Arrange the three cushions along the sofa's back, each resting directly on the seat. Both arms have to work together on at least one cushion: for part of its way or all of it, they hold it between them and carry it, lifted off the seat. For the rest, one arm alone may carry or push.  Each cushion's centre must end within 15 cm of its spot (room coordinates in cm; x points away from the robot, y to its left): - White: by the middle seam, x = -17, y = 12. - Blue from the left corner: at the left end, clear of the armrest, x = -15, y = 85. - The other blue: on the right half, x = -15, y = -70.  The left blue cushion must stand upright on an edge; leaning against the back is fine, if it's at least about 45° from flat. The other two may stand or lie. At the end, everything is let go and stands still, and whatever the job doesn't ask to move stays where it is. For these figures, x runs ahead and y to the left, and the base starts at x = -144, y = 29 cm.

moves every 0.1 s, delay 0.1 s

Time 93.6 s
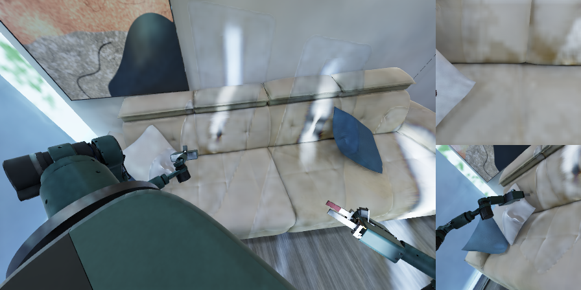C547 R582635295426504568552568552085e627614175 L434694412492563578599500510085e397639297 E540549

B487514500
B487514499
B487514499
B487514499
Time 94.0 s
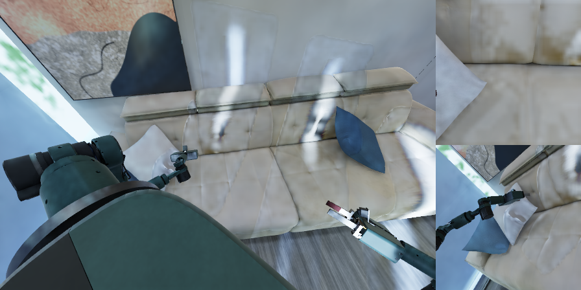C547 R582635295426504568552568552085e627614175 L434694412492563578599500510085e397639297 E540549

B488514500
B488515500
B488515499
B487515499
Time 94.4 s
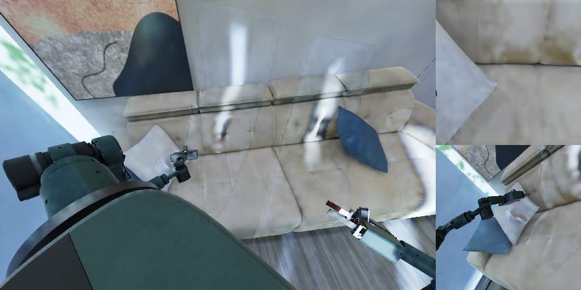C547 R582635295426504568552568552085e627614175 L434694412492563578599500510085e397639297 E540549

B487514500
B487514500
B487514500
B487514500
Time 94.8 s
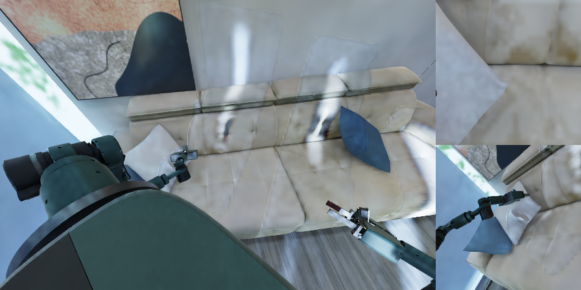C547 R582635295426504568552568552085e627614175 L434694412492563578599500510085e397639297 E540549

B487514499
B487514499
B487514499
B488515500
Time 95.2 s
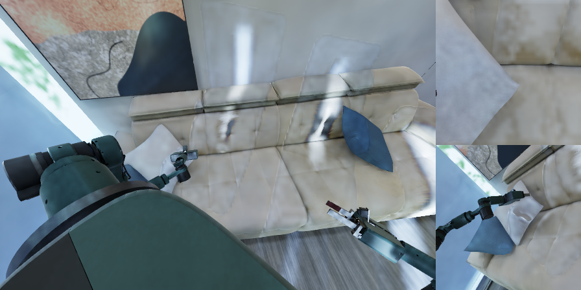C547 R582635295427504568552568552085e627614175 L434694412492563578599500510085e397639297 E540549

B491511500
B495507500
hold
hold
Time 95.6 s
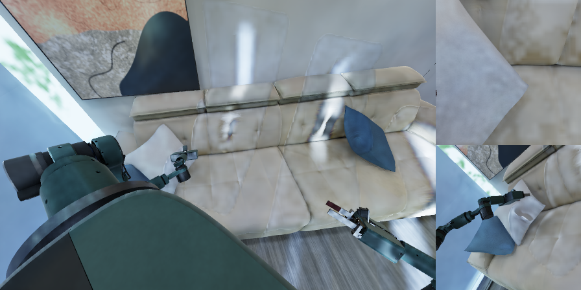C547 R582635295427504568552568552085e627614175 L434694412492563578599500510085e397639297 E540549

hold
L501504501e502500501
L505513504498501500500e505501507
L508524508496501500500e508501515
L512532512495502500500e512501522
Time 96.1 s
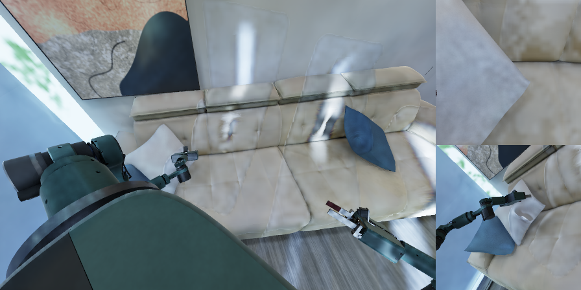C547 R582635295427504568552568552085e627614175 L435698412492565576600500510085e398639299 E540549

L511538514494502500500e515500526
L509540515493501499500e516499529
L507539517493501499500e517497532
L503535516493500499500e518495531
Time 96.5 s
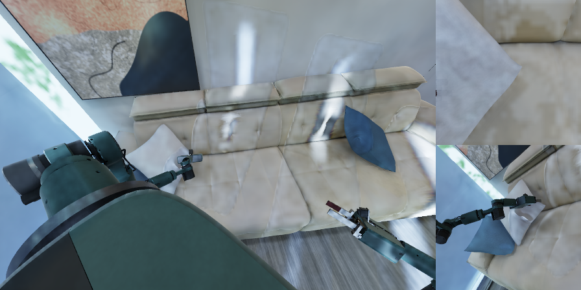C547 R582635295427504568552568552085e627614175 L439715417495572569600501507085e404639310 E540549

L499531515493499499500e517494531
L496526514494498499500e515493528
L495519512495498499500e513493523
L495513509496498499500e510494518
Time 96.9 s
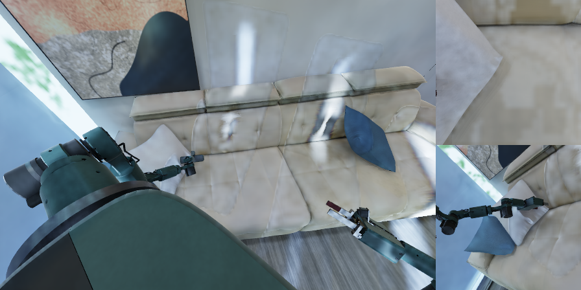C547 R582635295427504568552568552085e627614175 L439728423495579562600499508085e411636321 E540549

L497506505e505496510
L498502502e502499504
hold
hold
